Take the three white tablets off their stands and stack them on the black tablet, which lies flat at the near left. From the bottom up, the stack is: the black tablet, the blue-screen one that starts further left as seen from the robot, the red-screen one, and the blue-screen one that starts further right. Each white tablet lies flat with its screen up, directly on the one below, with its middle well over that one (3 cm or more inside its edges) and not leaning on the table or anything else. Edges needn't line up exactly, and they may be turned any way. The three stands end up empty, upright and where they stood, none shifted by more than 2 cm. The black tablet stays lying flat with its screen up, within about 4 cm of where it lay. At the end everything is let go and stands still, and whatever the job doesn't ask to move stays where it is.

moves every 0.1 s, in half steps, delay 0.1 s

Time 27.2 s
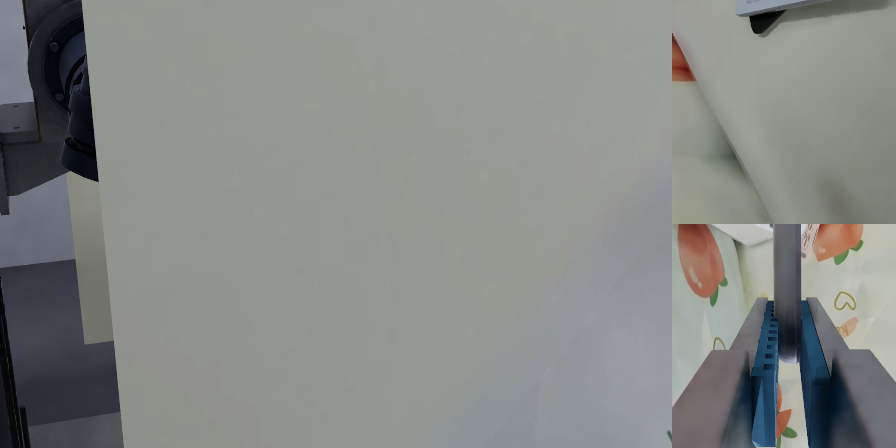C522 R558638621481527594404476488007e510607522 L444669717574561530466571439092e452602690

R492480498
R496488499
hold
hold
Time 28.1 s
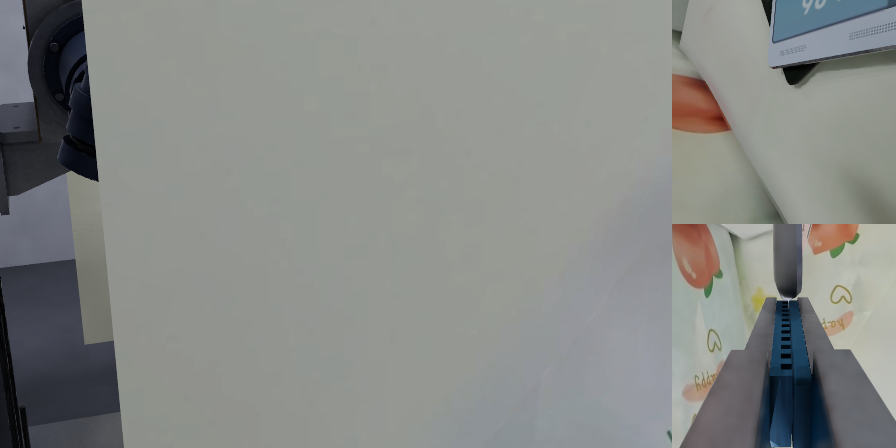C522 R557634621481527594404476487001e509610520 L460665716585547525467584457092e453597683

L708370435552542443500e494424414
L633398446531526462500e492448441
L548458476509510484500e495480475
L508492496
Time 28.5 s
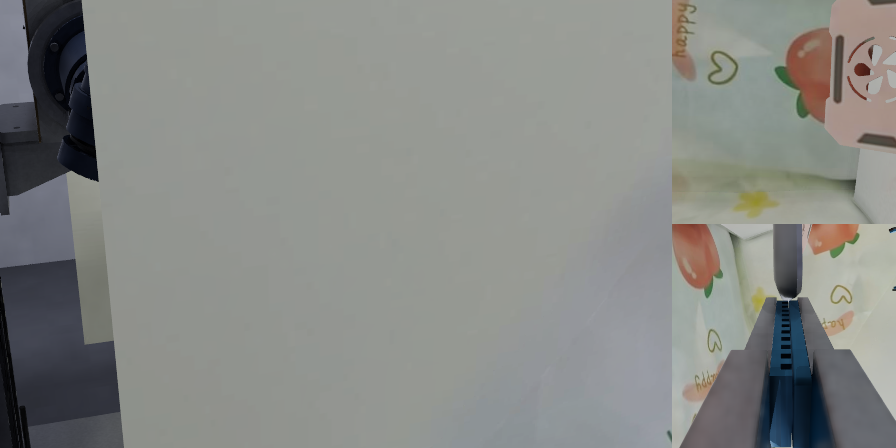C522 R557634621481527594404476487001e509610520 L496642706599509509492599491092e452584668

hold
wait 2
L506500500503500499500e501498498
L525496500509506497500e500500500
L549490499517514493500e501504504
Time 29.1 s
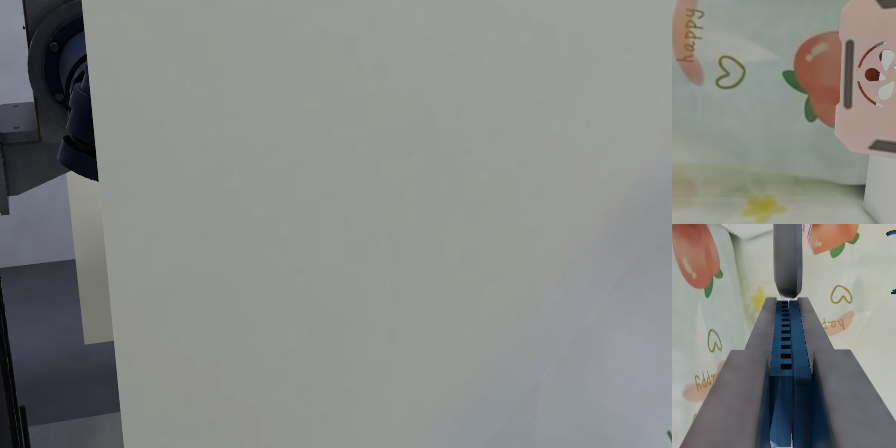C522 R557634621481527594404476487001e509610520 L498642706599507508494600494092e452584668

L569484495525520489500e499508508
L586480488532524485500e499512510
L598474477537530483500e500514513
L603470462543536483500e501514515
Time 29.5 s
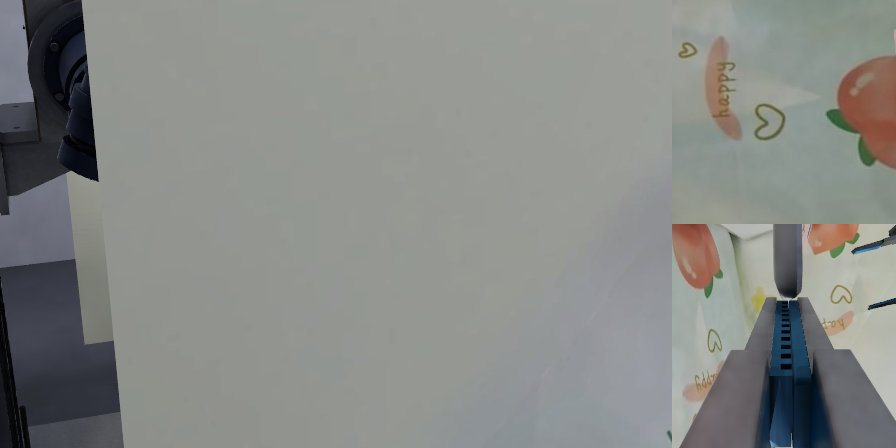C522 R557634621481527594404476487001e509610520 L515637704600497492504599516092e452586670

L603468447550540483500e501514517
L598470431554544482500e500514519
L587476415557546481500e501514521
L571488403559546479500e501512521
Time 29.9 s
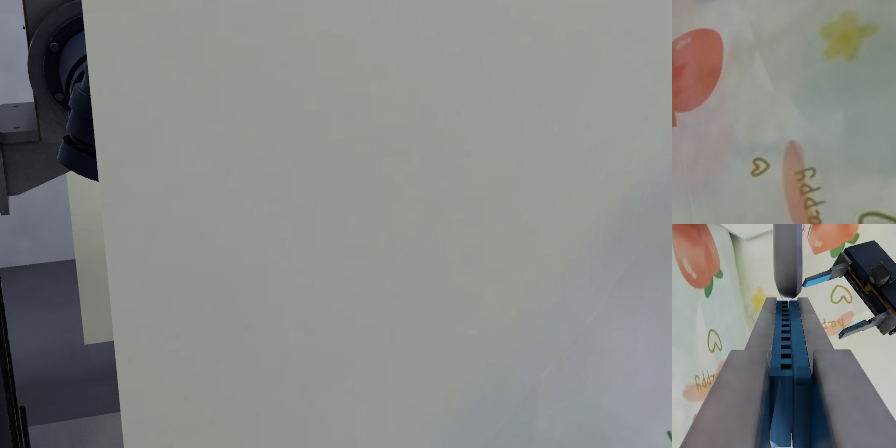C522 R557634621481527594404476487001e509610520 L537630690591493459528583548092e452589674

L554500398559546479500e501510521
L536512396558546483500e502510520
L519524401556544482500e503508518
L506536411550542483500e502506520
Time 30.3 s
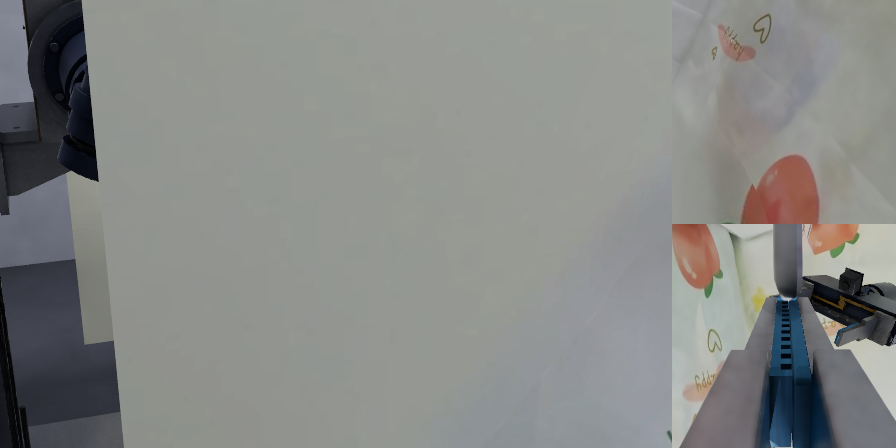C522 R557634621481527594404476487001e509610520 L547631668571506430559549564092e453592678

L495540425542536486500e503506516
L489536444535530488500e501502511
L489530463526522492500e501502509
L492520480514512496500e501502504
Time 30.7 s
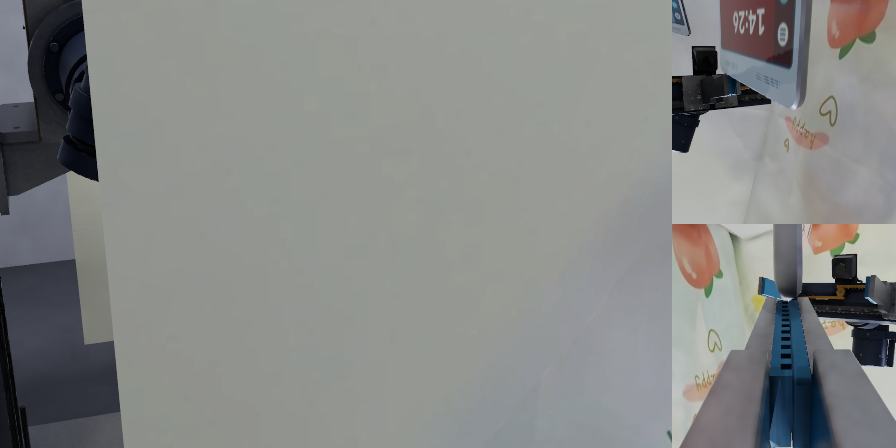C522 R557634621481527594404476487001e509610520 L546639653553523418579523557092e453593681

L497508495504504499500e499500502
hold
hold
hold
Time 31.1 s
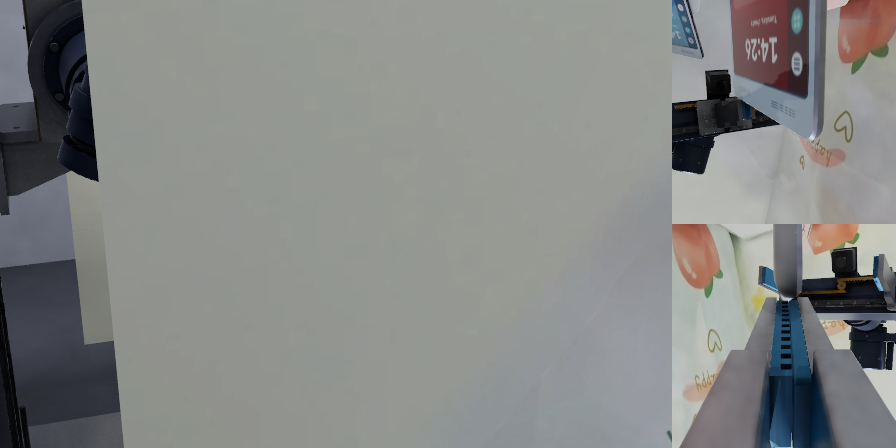C522 R557634621481527594404476487001e509610520 L546641651550526417581520555092e453593682

hold
L503502490
L507504483
L509504486
L507504485500500500489
L507504485500500500489
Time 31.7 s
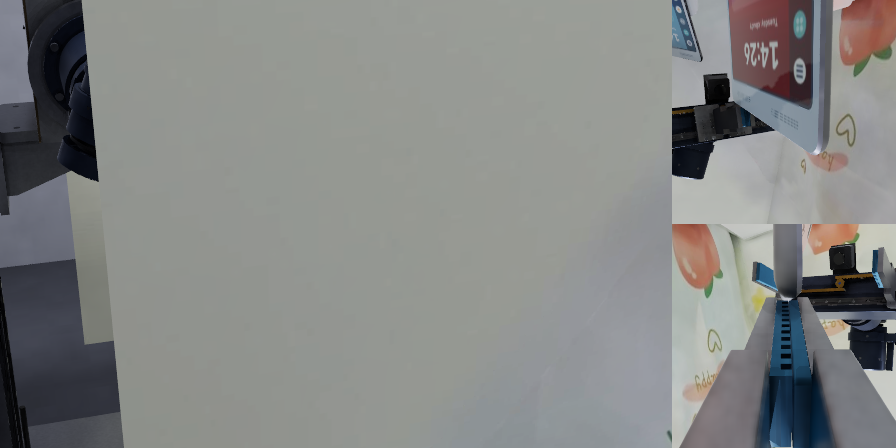C522 R557634621481527594404476487001e509610520 L547642649550526417581519555088e453593682

L506504487
L505502491
L505502491500500500481
L505502491500500500481e497514503
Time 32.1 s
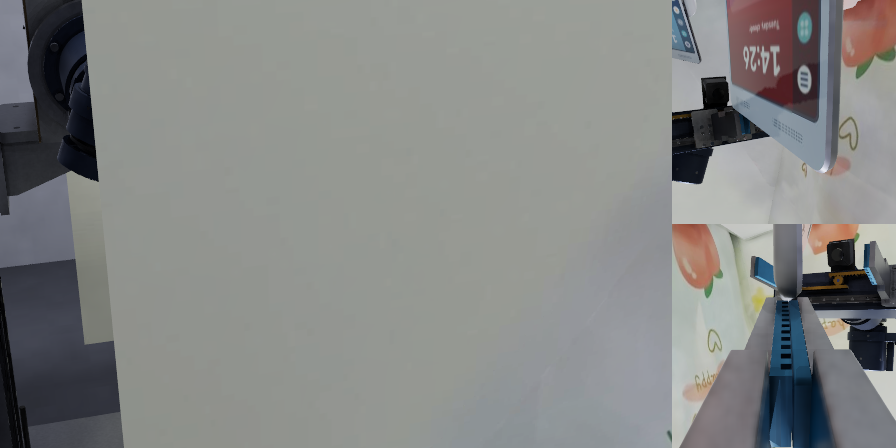C522 R557634621481527594404476487001e509610520 L548642646550526417581519555075e453593682

L505502491500500500495e495516503
L503504490
L502504492
L504502495
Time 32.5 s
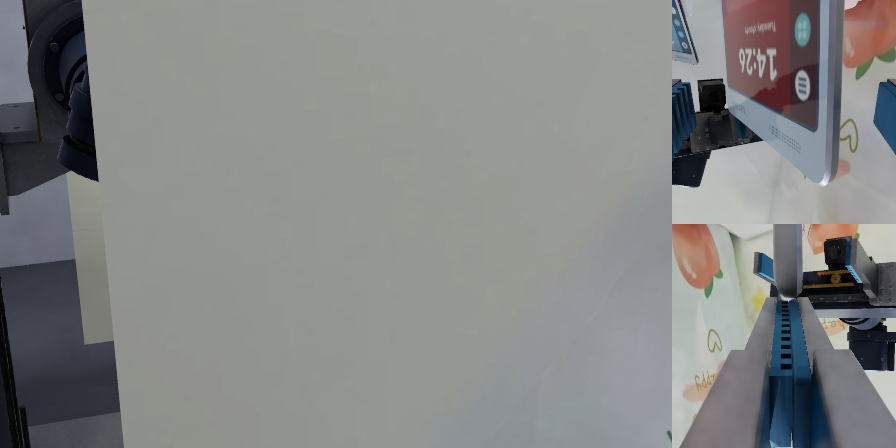C522 R557634621481527594404476487001e509610520 L549643645550526417581519555064e453595682

L503500497
L501502496500502500482
L501502496500502500482
L503500497500500500495
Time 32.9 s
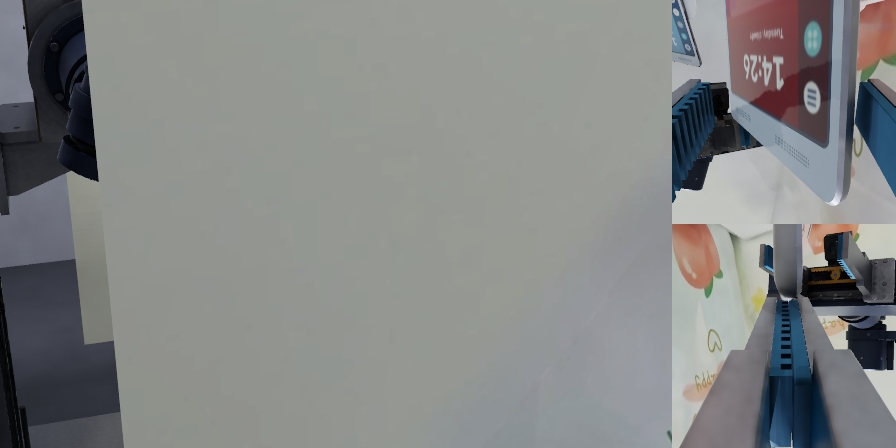C522 R557634621481527594404476487001e509610520 L549644643549526417582520554049e453595683

L503500497
L503502497e497510497
L503502497e495512496
L500502494
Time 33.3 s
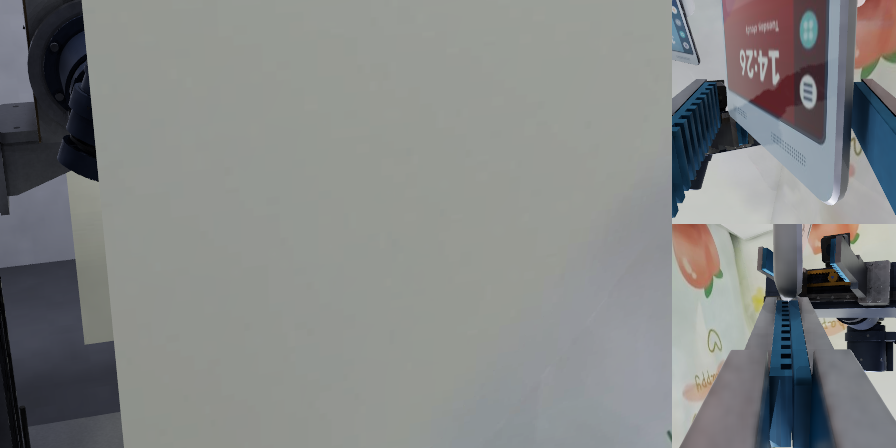C522 R557634621481527594404476487001e509610520 L550643642549526417582519554046e453596684

L501502496
L502500494
L502500494
L503502497
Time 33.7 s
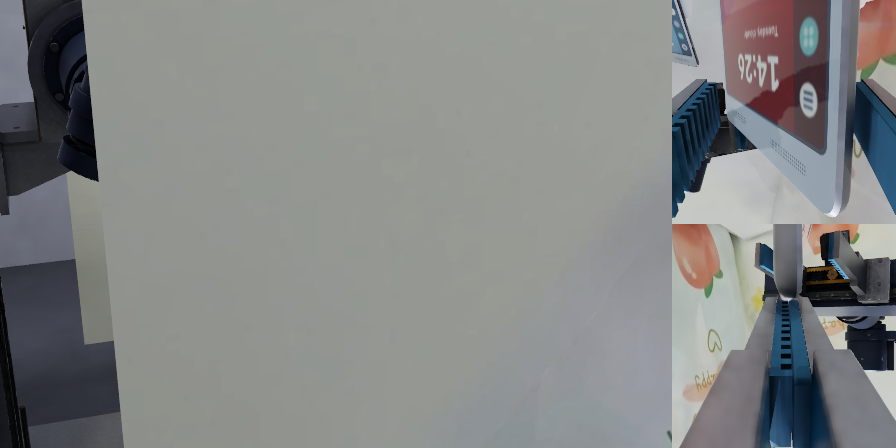C522 R557634621481527594404476487001e509610520 L551644642549526417582519555046e453597684

L503500497
hold
hold
hold
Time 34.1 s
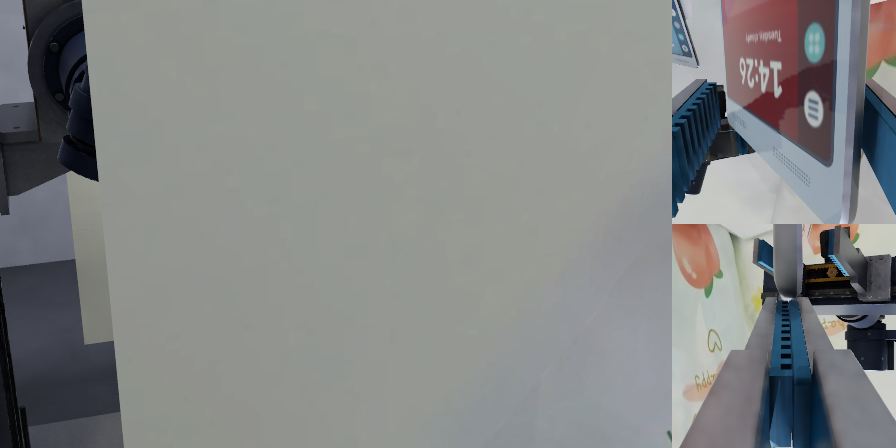C522 R557634621481527594404476487001e509610520 L551644641549526417582519554046e453597684

hold
R502498501500500500518
R502496501500500500518
R500496500500500500540
R500498500500500500535
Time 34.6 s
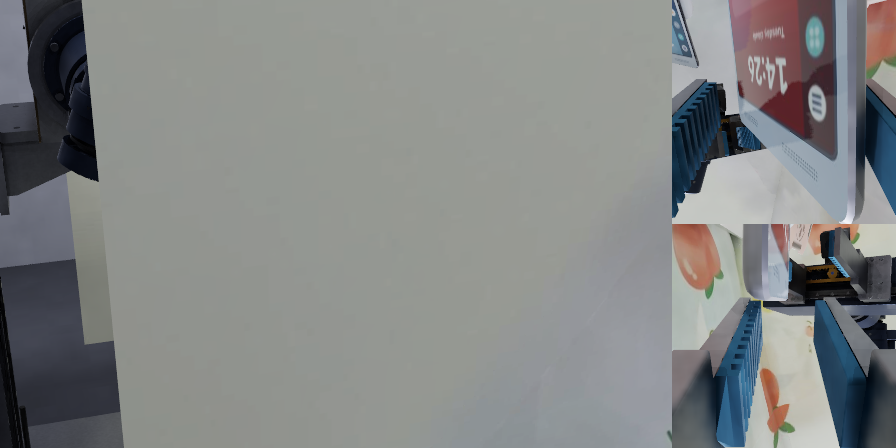C522 R557635621481527594404476488028e509610520 L551644641549526417582520554046e453597684

R500500500500500500517
hold
hold
hold
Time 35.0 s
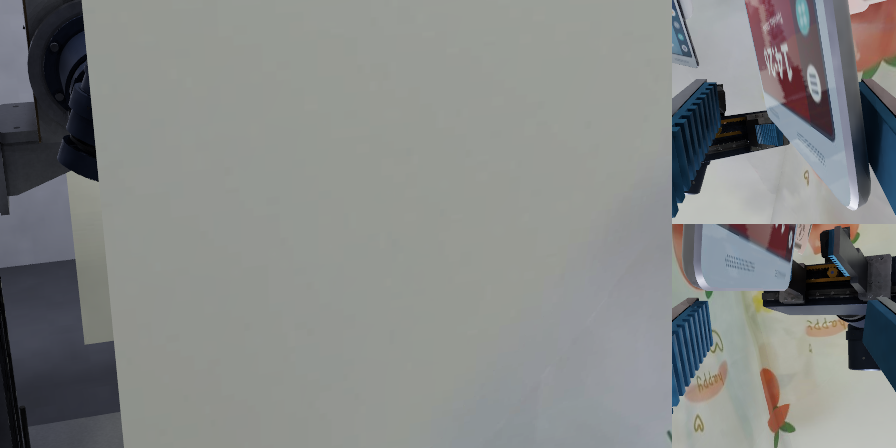C522 R557634621481527594404476488054e509610520 L551644641549526417582520554046e453597684

R497512501498500499500
R495522503494500498500
R495518503
R495520503496498499500
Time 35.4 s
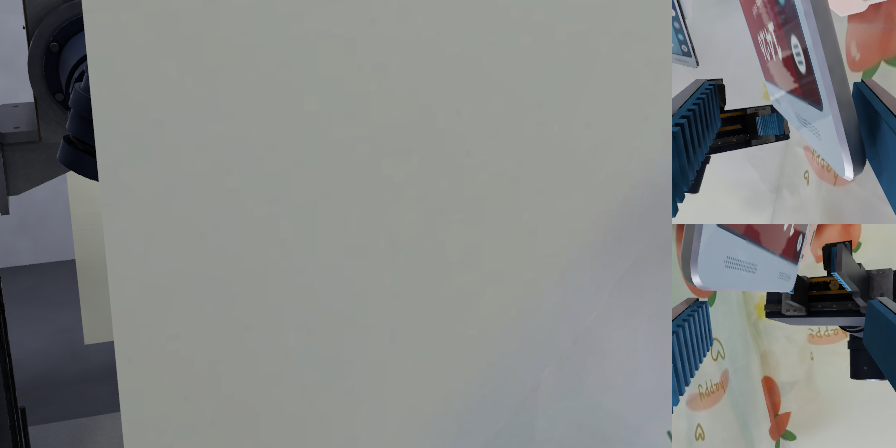C522 R557637621481530594404476489054e509610520 L551644641549526417582520554046e453597684

R493524502
R495518503496498499500
R495518503496498499494
R493522502496500501494 Le496512494
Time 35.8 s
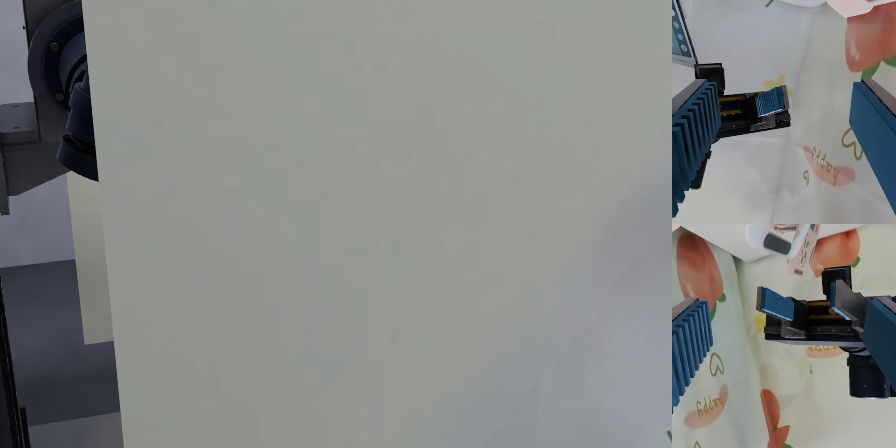C522 R556642621481532593404477488052e508610521 L551644641549526417582520555046e453597684

R495518503496500499500 Le496512494
R496518501496498499488 L498504499
R496516501496498499488
R497514503
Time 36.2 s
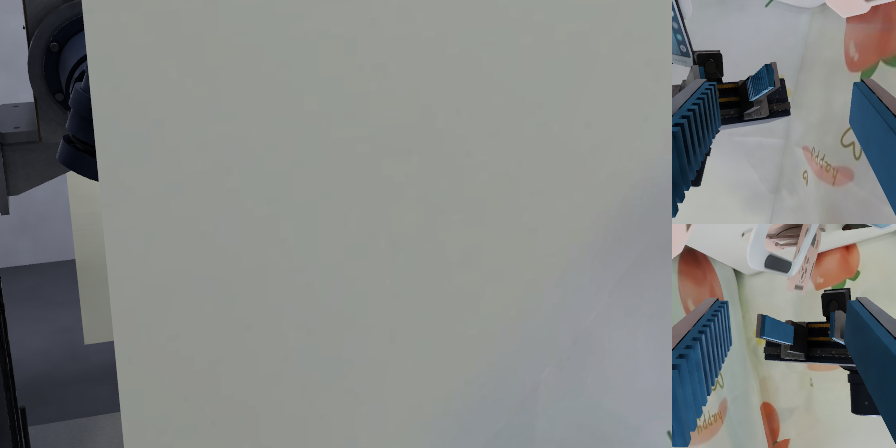C522 R555646621480535591404477488039e508611522 L551644641549527417581519555046e452598684

R497514503498500499500
R497508501497500501462
R500502500498500499462
R499500502500500500481
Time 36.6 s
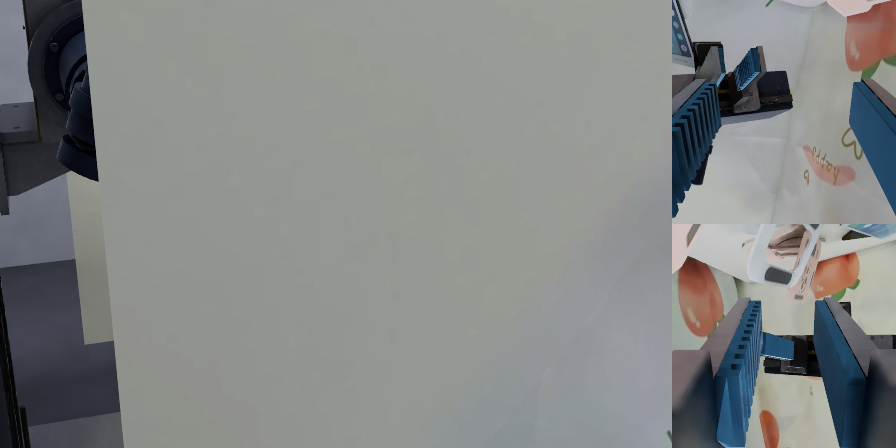C522 R554648622480537591403477488009e508611523 L551644641549526417582519554046e452598684

hold
hold
hold
R498494499 L500500500500500500523
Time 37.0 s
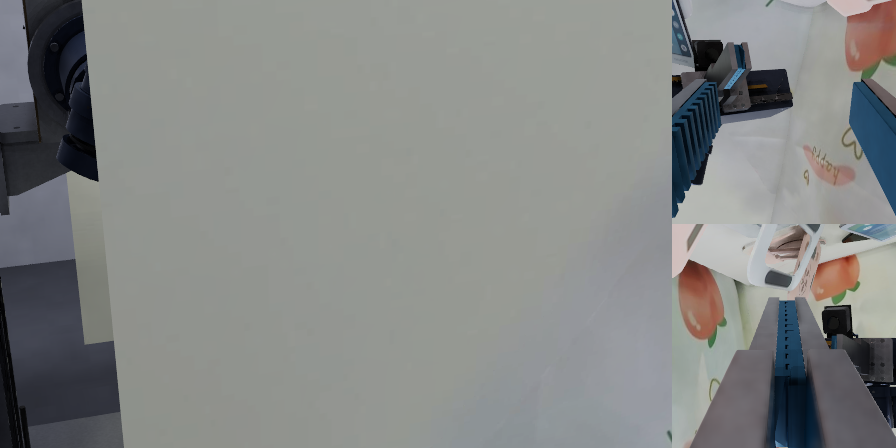C522 R554648622480537591403477488000e508611523 L551644641549526417582519554046e452598684

R496490499 L500500500500500500523
R496490499 L500500500500500500506
R496492499
R498494499
